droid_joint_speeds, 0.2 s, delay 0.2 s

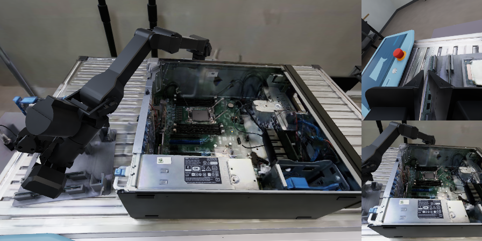R joints 3 157 134 -13 15 43, 703 -5 57, 79 -22 -57, -51 -74 -43, 7. Camera 668 330 471, -57 -34 -75, -56 82 6

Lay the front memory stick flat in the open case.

[0.05, -0.03, -0.12, 0.14, 0.16, -0.26, 0.74]
